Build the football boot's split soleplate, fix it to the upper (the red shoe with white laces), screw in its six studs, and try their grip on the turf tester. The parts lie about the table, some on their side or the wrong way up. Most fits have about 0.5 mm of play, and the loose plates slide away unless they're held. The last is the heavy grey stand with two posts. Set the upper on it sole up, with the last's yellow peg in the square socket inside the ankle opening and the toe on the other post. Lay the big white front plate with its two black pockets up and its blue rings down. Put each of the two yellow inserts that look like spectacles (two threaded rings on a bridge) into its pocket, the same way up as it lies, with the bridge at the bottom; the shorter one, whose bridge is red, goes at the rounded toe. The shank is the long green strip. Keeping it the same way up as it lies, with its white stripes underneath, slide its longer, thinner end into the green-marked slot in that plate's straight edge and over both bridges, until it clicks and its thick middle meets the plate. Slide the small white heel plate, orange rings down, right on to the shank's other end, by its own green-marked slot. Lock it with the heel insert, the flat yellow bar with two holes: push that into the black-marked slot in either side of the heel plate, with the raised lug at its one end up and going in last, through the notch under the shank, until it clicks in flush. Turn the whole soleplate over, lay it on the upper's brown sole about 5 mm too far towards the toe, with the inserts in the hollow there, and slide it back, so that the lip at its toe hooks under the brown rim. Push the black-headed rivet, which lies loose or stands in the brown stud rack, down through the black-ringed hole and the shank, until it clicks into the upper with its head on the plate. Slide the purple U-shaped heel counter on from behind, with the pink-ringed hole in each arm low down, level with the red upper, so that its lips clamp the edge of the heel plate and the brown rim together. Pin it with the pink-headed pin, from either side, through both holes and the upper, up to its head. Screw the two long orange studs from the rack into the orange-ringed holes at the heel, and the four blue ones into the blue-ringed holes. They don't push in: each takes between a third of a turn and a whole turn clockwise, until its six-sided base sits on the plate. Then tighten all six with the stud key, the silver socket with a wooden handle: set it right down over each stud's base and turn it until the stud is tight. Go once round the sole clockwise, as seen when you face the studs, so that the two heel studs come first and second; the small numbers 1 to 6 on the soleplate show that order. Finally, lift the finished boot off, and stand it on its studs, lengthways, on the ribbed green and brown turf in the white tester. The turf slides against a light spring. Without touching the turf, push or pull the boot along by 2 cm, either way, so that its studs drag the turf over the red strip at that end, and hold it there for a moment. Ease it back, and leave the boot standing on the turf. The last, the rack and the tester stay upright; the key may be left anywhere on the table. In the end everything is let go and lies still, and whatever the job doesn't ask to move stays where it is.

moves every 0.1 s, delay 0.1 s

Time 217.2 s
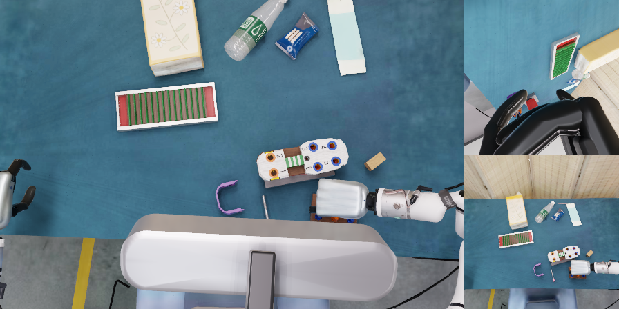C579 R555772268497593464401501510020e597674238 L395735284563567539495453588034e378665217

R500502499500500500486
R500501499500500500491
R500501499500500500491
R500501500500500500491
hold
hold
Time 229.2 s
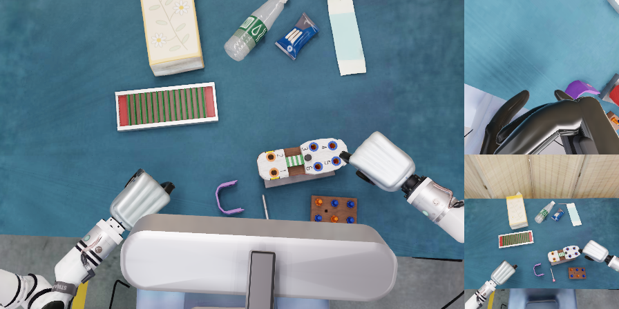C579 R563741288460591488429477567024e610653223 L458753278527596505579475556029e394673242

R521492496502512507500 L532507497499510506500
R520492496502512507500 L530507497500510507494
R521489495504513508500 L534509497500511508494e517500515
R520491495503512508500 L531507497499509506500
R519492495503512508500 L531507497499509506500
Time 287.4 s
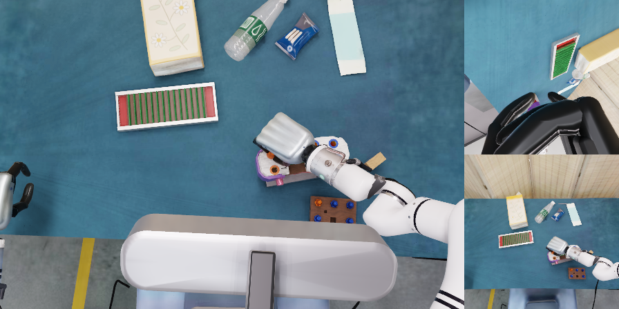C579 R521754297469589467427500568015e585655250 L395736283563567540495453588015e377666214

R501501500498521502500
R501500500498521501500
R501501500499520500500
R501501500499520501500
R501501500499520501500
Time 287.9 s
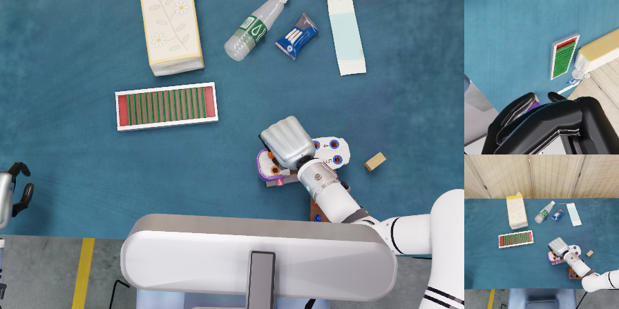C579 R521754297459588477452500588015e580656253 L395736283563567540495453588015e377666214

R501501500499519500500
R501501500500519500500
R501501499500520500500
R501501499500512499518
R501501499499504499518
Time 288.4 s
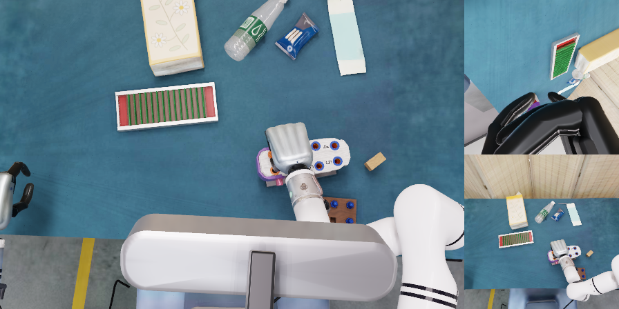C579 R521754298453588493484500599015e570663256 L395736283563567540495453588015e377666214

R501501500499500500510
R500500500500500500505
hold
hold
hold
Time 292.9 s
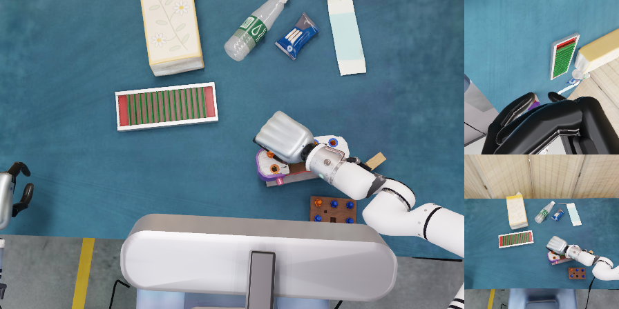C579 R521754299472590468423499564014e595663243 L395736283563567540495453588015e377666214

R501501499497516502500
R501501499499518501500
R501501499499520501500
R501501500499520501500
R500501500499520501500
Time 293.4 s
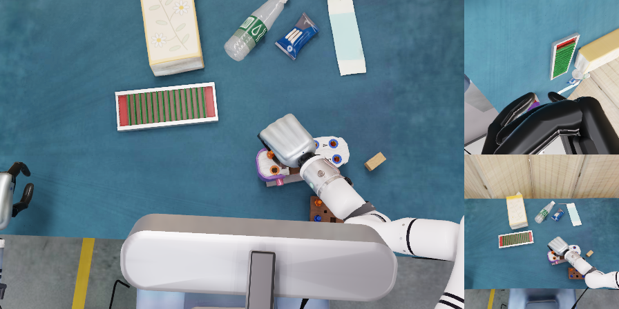C579 R521754298460588476449500586014e588661248 L395736283563567540495453588015e377666214

R500501500500519500500
R500501499500519500500
R500500499500519500500
R500500499500519500500
R500500500500511500519
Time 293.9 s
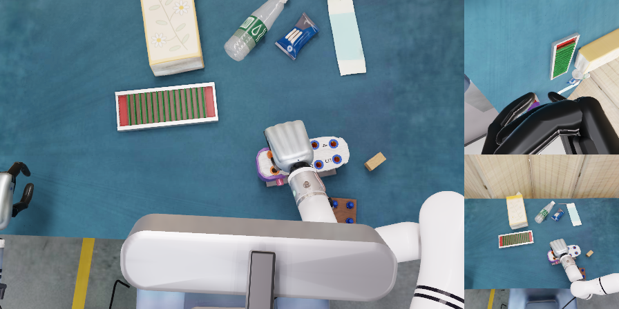C579 R521754298454588491480500598014e578667253 L395736283563567540495453588015e377666214

R500500500500504500519
R500500501500501500510
hold
hold
hold
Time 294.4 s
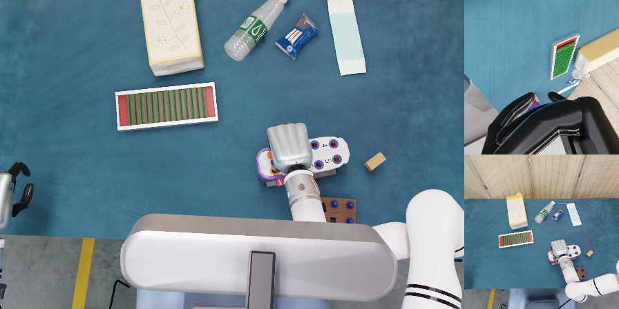C579 R521754298454588494487500599023e575670254 L395736283563567540495453588015e377666214

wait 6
R500497500500500500508
R500495500500500500508
R500491499500492500506
R500489499499484500500
R502493500499482500500
R503498500500482500500
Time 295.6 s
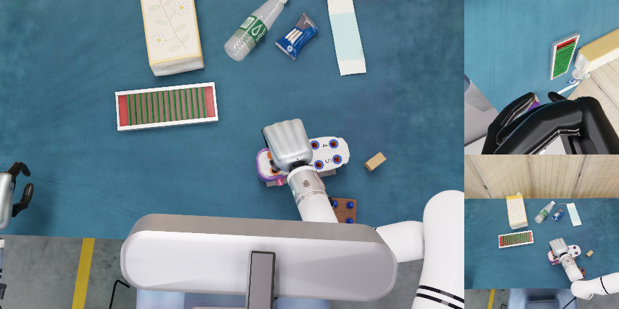C579 R520750298454588487473500596027e580663252 L395736283563567540495453588015e377666214

R503501499500481500500
R504501500500481499500
R504501499500481499500
R503501499500481499500
R503501499500481499500
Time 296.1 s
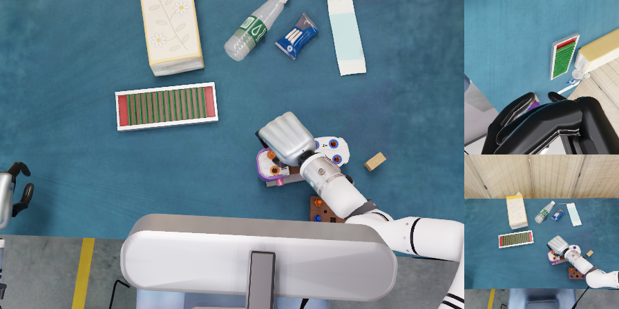C579 R520750298460588473443499582027e591658246 L395736283563567540495453588015e377666214

R504501499500481499500
R502502497501483498500
R506505499501488497500
R508505502502486497500e476470523
R507502503504479496500
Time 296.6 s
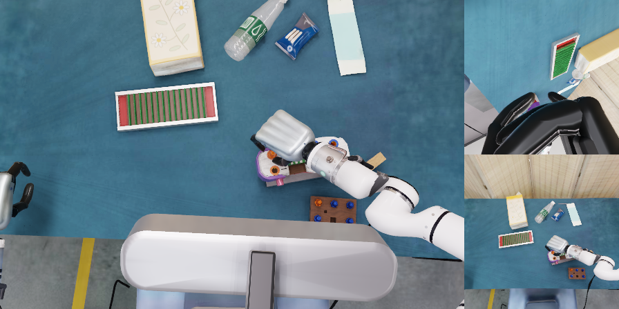C579 R520750297465586462425499566027e597664240 L395736283563567540495453588015e377666214

R502499499504475497500
R501502498503477498500
R500506497501479499500
R499508496500488499500
R499509496500495499500
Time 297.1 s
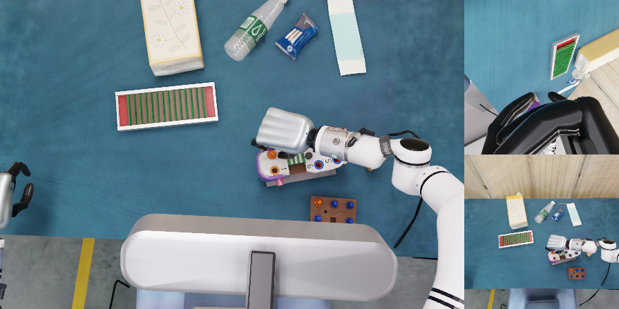C579 R521751298482588456407499537027e583658251 L395736283563567540495453588015e377666214

R500507498
R501504499500500500492
R501502499500500500492
R500502499500501500485
R500502499500501500488
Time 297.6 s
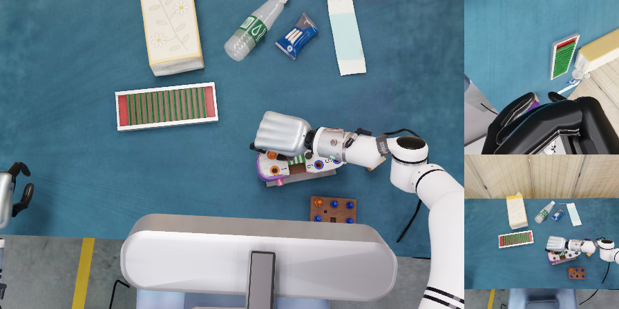C579 R521754298484588456406500534021e581660252 L395736283563567540495453588015e377666214

R501502500
hold
R501501500499508500500
R501501500499516500500
R502501499499520500500
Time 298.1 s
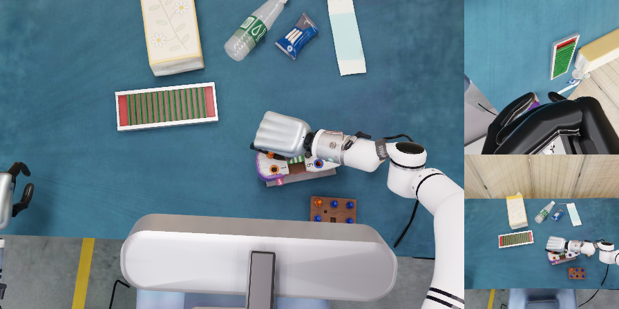C579 R520754298481589458409499540013e584660250 L395736283563567540495453588015e377666214

R502501499498520500500
R502501499497521501500
R504502501498519501500
R502501497496514502500
R499499494495515504500e493484510
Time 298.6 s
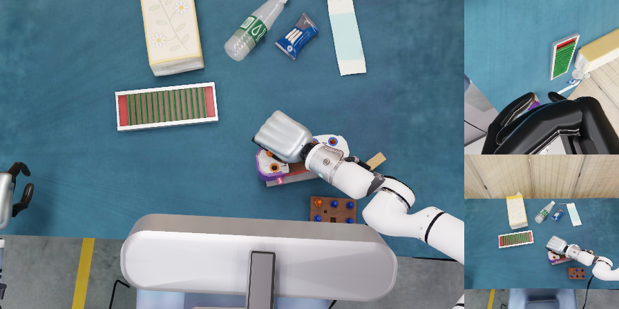C579 R521754299471590468424499565013e598668239 L395736283563567540495453588015e377666214

R500501496497512502500e484468523
R504502500497518500500e477468526
R504501500498520500500
R503501499498520500500
R502502500499520500500
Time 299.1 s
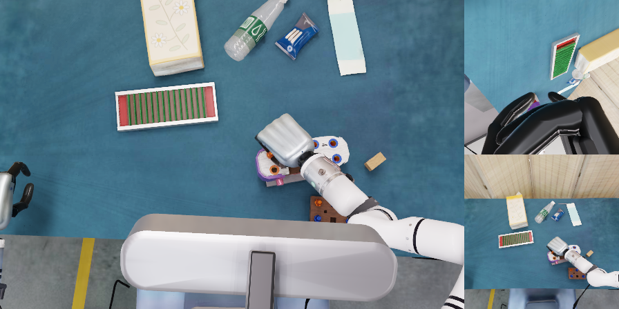C579 R520754298462588473440499580013e593662245 L395736283563567540495453588015e377666214

R501502500499520500500
R502501499499520500500
R502501499499520500500
R501501499499519501500
R500501498500519500500
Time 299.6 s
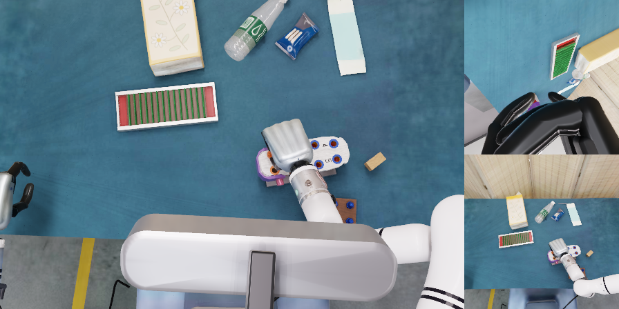C579 R521754298454588488474499597013e582667251 L395736283563567540495453588015e377666214

R501502498500511500519
R500502498499504500519
R502501499499501500511
hold
hold
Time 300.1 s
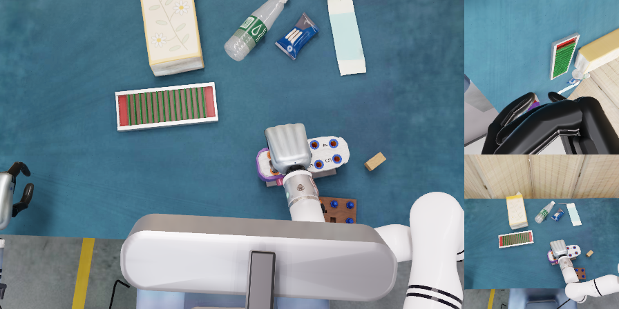C579 R520754298453588494487500599023e577671253 L395736283563567540495453588015e377666214

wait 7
R500484499
R501467497500499501500
R505465487502493507500
R512474475502488511500
R516482469501487511500
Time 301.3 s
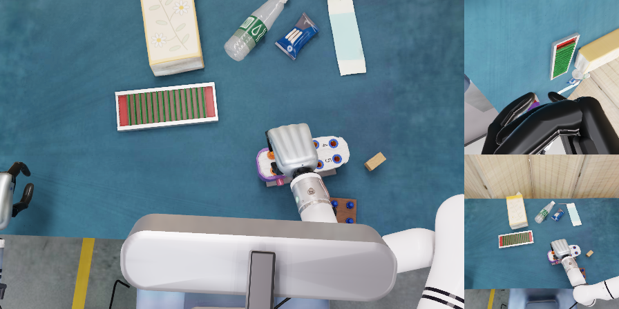C579 R520744295449586492482498598023e582664251 L395736283563567540495453588015e377666214

R514482471502487510500
R510489480501491506500
R510490479501491506500
R510485474502489510500
R511491479502491506500
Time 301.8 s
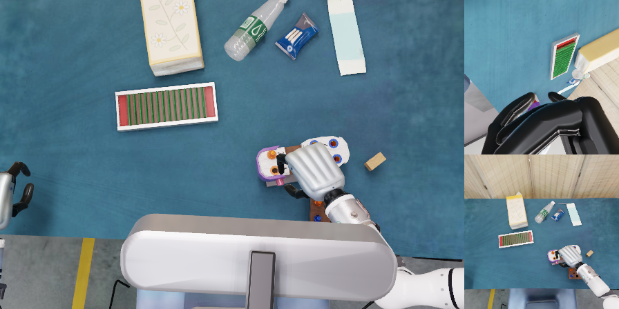C579 R526735280435574482463491592023e604656232 L395736283563567540495453588015e377666214

R516499481502492502500
R519501477502491503500
R521505479503492501500
R518516490503498494500
R518526499502503489500
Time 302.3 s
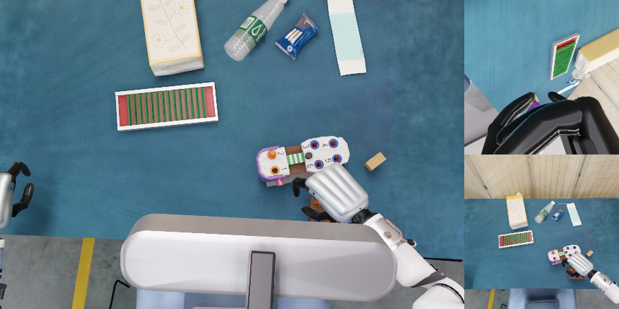C579 R534736269435572475452486586023e613654216 L395736283563567540495453588015e377666214

R515528502500506491500
R515528504500507490500
R515530505501508489500
R512526504500507492500
R512527504500506492500e493523511
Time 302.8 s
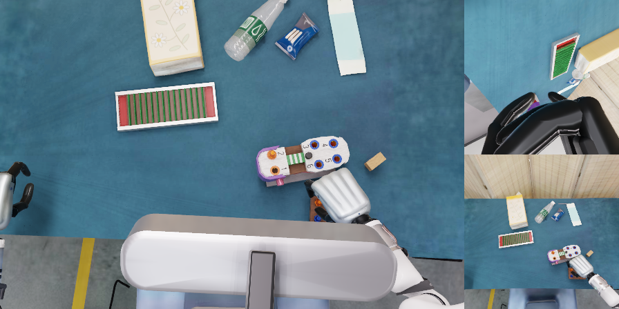C579 R543750270449584482458494591023e612663217 L395736283563567540495453588015e377666214

R513527506501506490500e491524512
R510525504501506491500
R506515503500504495500
R503513502500503497500
R503513503501502497500
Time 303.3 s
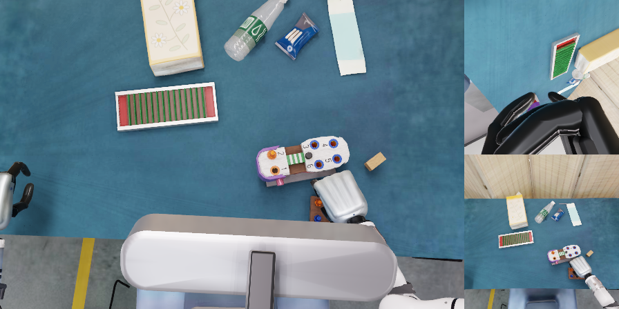C579 R549761272460591487465499594023e610673220 L395736283563567540495453588015e377666214

R502514501500502498500
R503511501500501498500
R502509500500501498500
R501507501
R501507501500501498500
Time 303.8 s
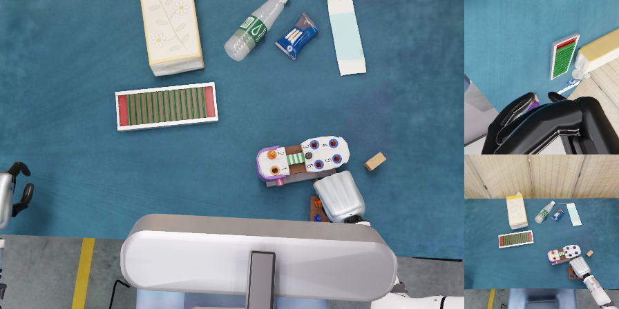C579 R550767272464592488467500594023e608678221 L395736283563567540495453588016e377666214

R501508501
R500508501500501499500
R500504501
hold
hold
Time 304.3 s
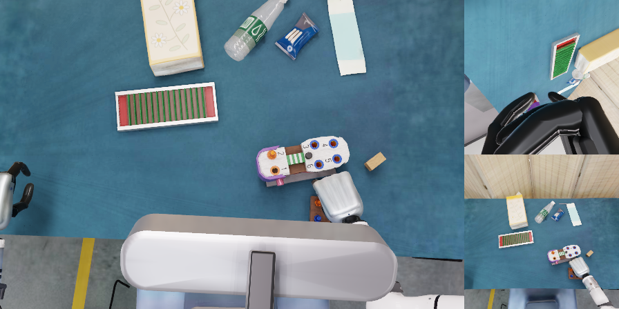C579 R551770273466593488469501595023e607680221 L395736283563567540495453588016e377666214

hold
R498505499
R497510498
R496510498501500500500
R497506499
R498505499
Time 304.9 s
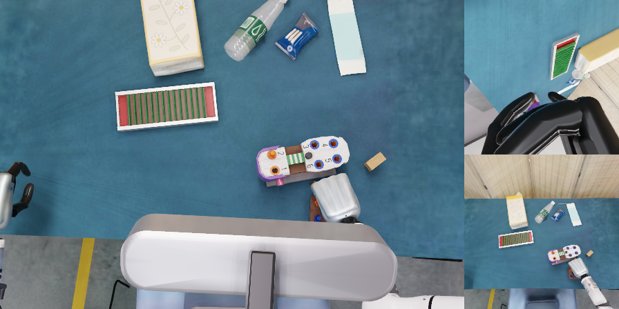C579 R550773272466593489469500595023e606683221 L395736283563567540495453588016e377666214

R500507500
R499508500
R498506499
R498504499500500500489
R499502499500500500489
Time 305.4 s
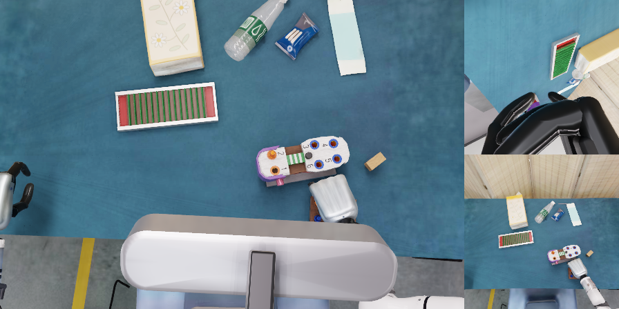C579 R550776272466593489469500595023e605686220 L395736283563567540495453588016e377666214

R499501500500500500480
R500501500500500500485
R500501500500500500489
R500501500500500500490
R500501500500500500490
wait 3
R500495500
R500489500
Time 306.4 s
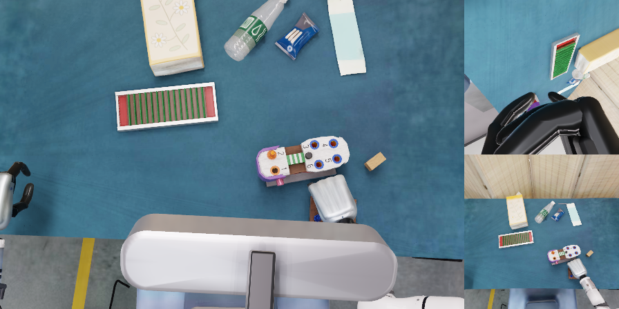C579 R549776272466593489469499595015e604687220 L395736283563567540495453588016e377666214

R500481501
R501477503
R497461506501496500490
R493447508501491500490
R488443511501486499490
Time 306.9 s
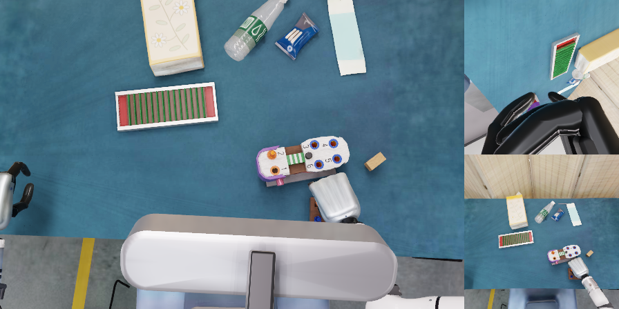C579 R548763272466593487465500594015e607676222 L395736283563567540495453588016e377666214

R487447511501484499490
R483459512501482499490
R482471513502480499490
R480483512501479499490
R481490512502479498490
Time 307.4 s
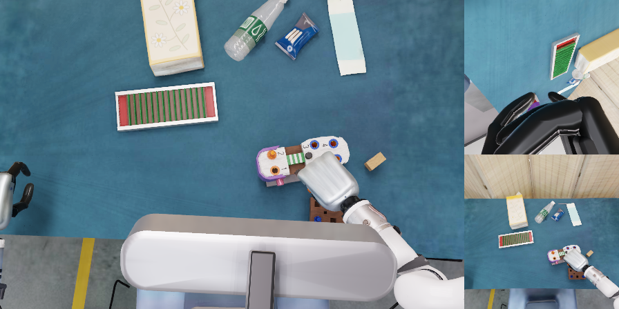C579 R539743277470593478439500579015e607651227 L395736283563567540495453588016e377666214

R480495512502479498490
R481498512502478498490
R480501511502478498490
R482505512503477497490e473491533
R480507512504476497490e463489541
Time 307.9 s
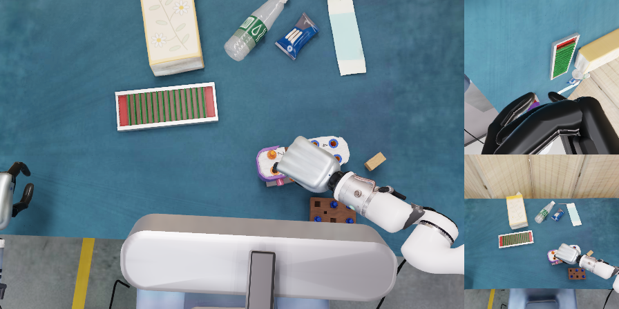C579 R530742284478592468417500556015e605650231 L395736283563567540495453588016e377666214

R480506508504478498490
R483506504502484500490
R490507502502489500490
R493508500501493500490
R495508499500496500490
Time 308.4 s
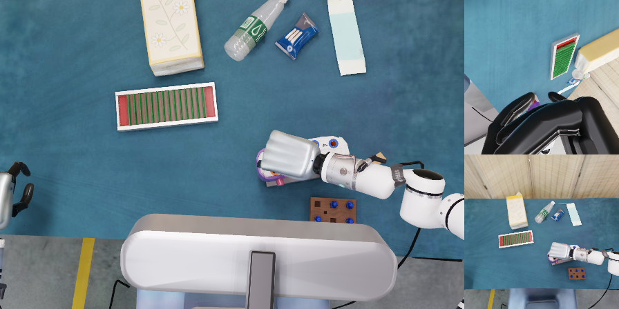C579 R524746288488594467405500533015e592649244 L395736283563567540495453588016e377666214

R495506499500497500490
R496506500500497500490
R496506500500497500490
R496506500500496500490
R496503499
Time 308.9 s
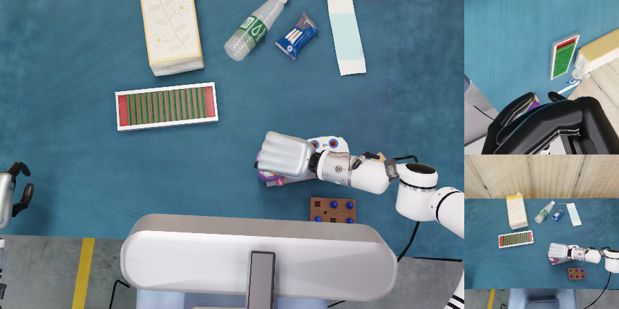C579 R523750289490594466404500528015e590652247 L395736283563567540495453588016e377666214

R497500499
R498499498
R498499498
R499499498
hold
hold
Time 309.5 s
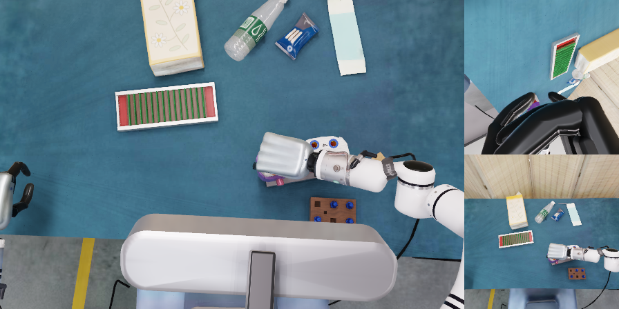C579 R522750288491593466404500527015e588652248 L395736283563567540495453588016e377666214

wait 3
R501501502499500494490
R502502503498500487490
R500502503497500483490
R500502502497500481490
R499501502497500483490
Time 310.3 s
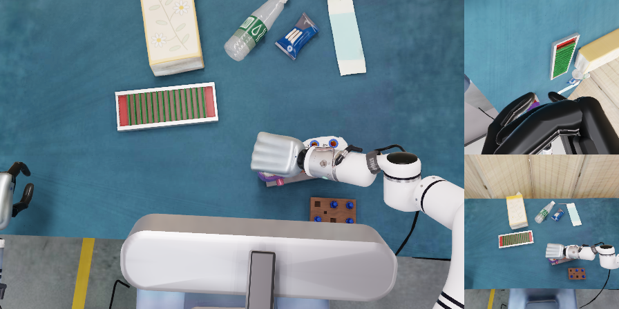C579 R522751288507592461405519526015e581645250 L395736283563567540495453588016e377666214

R499501503497500485490
R499502503499499491490
R497502502501498496490
R498502500
R497501500
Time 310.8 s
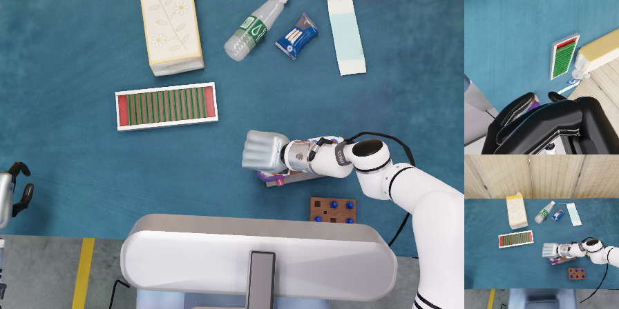C579 R521751289523588458410535525015e570639253 L395736283563567540495453588016e377666214

R498501499501501508490
R500501499503501516490
R502501499503502520490
R502500499503502520490
R502501498503501518490
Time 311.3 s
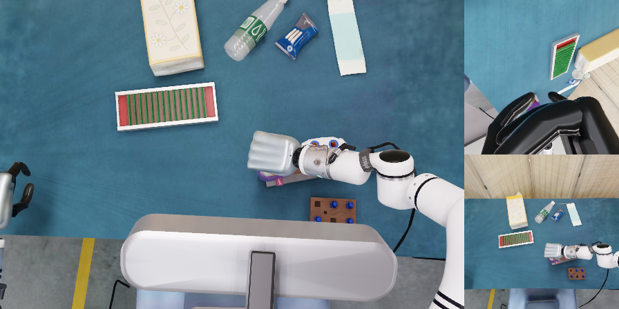C579 R521752289508593464405519525015e581646251 L395736283563567540495453588016e377666214

R503502498503501516490
R502503498501501509490
R501504498
R501504499
R501503499
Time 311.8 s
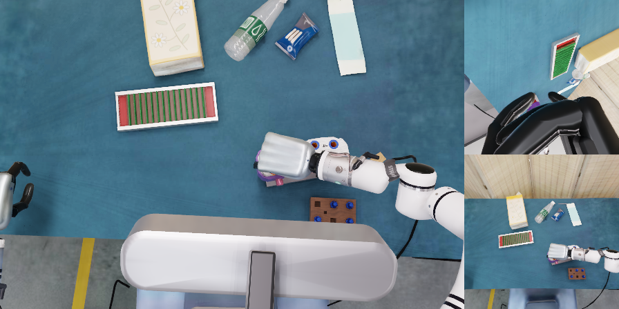C579 R522751289488594468404497527015e590656247 L395736283563567540495453588016e377666214

R501503499
R501503499
R501503499
R501503499
R501503499
R501503499
R501503499
R501503499
R501503499
R501503499
R501503499
R501499499
R501495499
R501495500
hold
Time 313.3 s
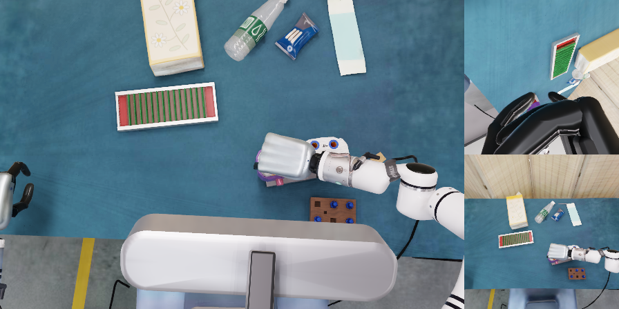C579 R522750289488594468404497526015e590655247 L395736283563567540495453588016e377666214

hold
hold
R499502500497500493490
R499503501493500487490
R498501502494500483490
R500502502497499481490
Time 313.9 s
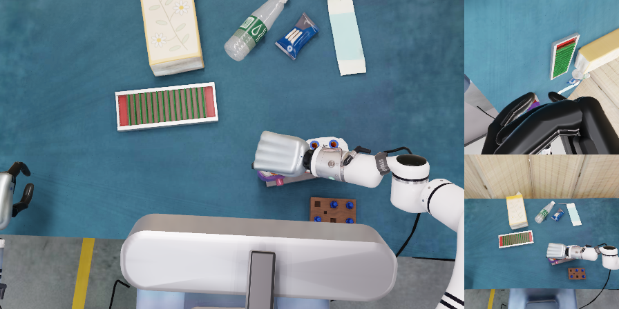C579 R522751288499592461404510527015e584649249 L395736283563567540495453588016e377666214

R499501502497499482490
R499502502498499484490
R498502502500498491490
R497502500500498497490
R498502500
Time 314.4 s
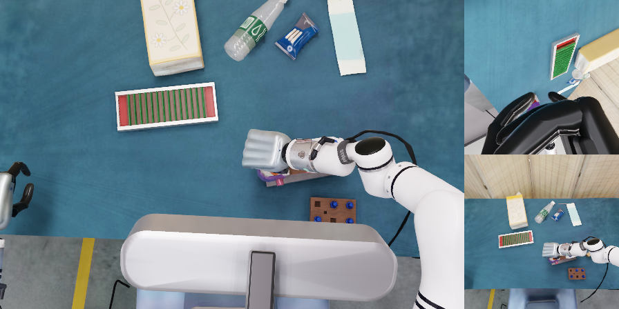C579 R521751289520588456409534525015e570639254 L395736283563567540495453588016e377666214

R496501500
R498501499501500508490
R500501499503500516490
R502501498503502520490
R502502498503502520490
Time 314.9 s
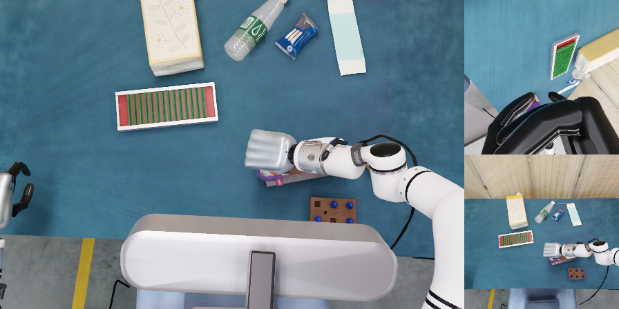C579 R521752290512591460406524525015e576643253 L395736283563567540495453588016e377666214

R502502498503501518490
R502503498503501515490
R502504498501501508490
R501505498
R501505498
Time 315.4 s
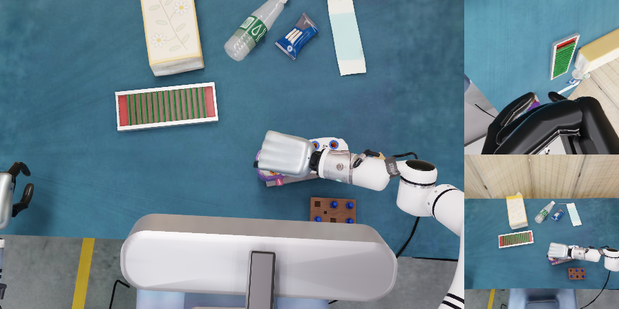C579 R522751289486593466404496527014e590657247 L395736283563567540495453588016e377666214

R501504498
R501504498
R501505498
R501505498
R501504498
R501504498
R501505498
R501505498
R501504498
R501504498
R501505498
R501505498
R501500498
R501496498
R501496499
hold
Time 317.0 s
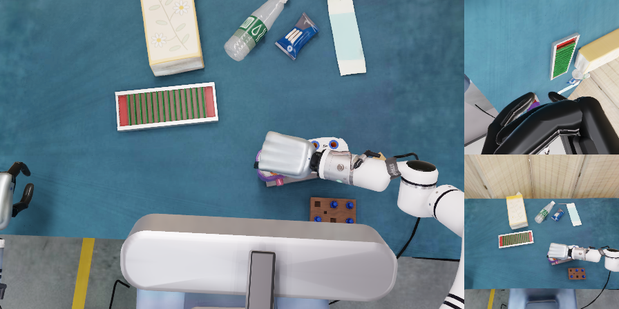C579 R522751289487593465404496527014e590656247 L395736283563567540495453588016e377666214

hold
hold
R500501501501499496491
R501502501502499491491
R500502501500500486491
R500502502497501483491
